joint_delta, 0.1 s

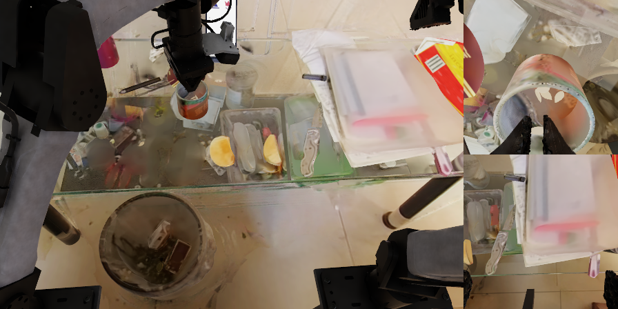R joints -14 77 99 -84 -5 -12, 275 -331 307, 48 -3 -88, -3 -100 1, 94. L joints -33 139 132 -80 -1 36, 404 24 70, 3 0 -100, -93 -36 -3, 11. Camera -82 0 558, 54 -8 -84, -8 -100 5

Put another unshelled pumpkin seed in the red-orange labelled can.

L498511527482506458489
